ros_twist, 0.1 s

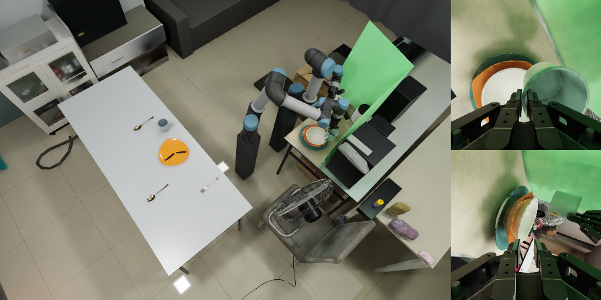R -257 -369 158, -46 82 -34, -41 14 90, 20. L -419 -184 218, -4 1 -100, -90 43 4, 7. Camera -797 1162 2086, 35 -29 -89, -64 -77 -1

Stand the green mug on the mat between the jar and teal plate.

right_twist: {linear: {x: 0.000, y: 0.000, z: 0.000}, angular: {x: 0.00, y: 0.00, z: 0.00}}
right_gripper: {position: 0.019}
left_twist: {linear: {x: -0.014, y: -0.418, z: -0.151}, angular: {x: 0.02, y: -0.03, z: 0.89}}
left_gripper: {position: 0.000}
